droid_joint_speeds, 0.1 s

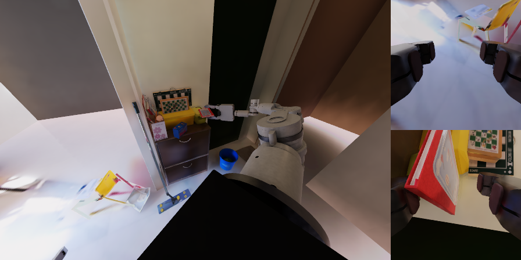R joints 154 -2 -1 47 -160 -51 -17, 642 -910 160, 97 13 -20, 20 0 98, 101. L joints -80 -89 106 -99 19 44 -27, 668 429 -232, 74 0 -67, 2 -100 2, 102. Torso joints 217. Base. Head -50 36. Camera 33 -46 670, 54 -61 -58, -75 -66 -1

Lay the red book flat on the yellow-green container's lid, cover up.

[-0.01, 0.00, 0.00, 0.00, 0.02, -0.01, -0.01, 0.00, 0.00, 0.00, 0.00, 0.00, 0.00, 0.00, 0.00, 0.00, 0.000, 0.000, 0.000, 0.00, 0.00, 0.00]
